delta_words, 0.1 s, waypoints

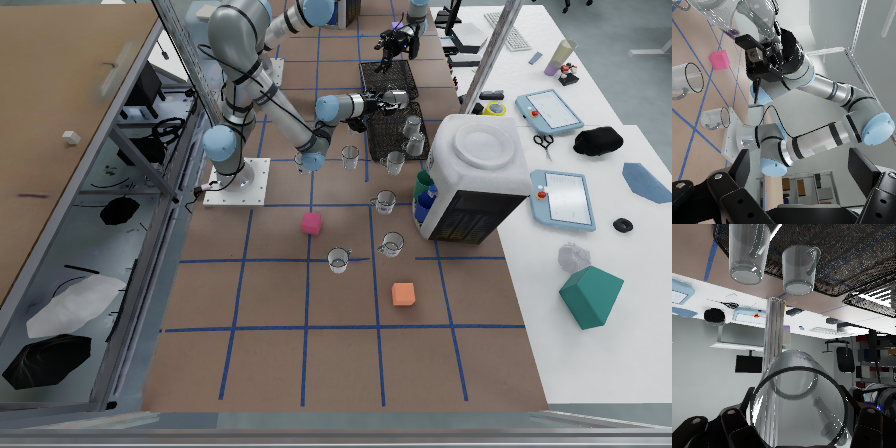R 202 740 932, 81 31 51, -55 6 83, 73. L 144 694 1106, -64 0 -77, -10 -99 8, 87. Camera 1004, -2 88 48, 100 2 0

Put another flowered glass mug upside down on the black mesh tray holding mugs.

R left 50 up 30 away 70 tipnear 1 ccw 9 tipright 11 close 40 L right 0 tipaway 0 open 1
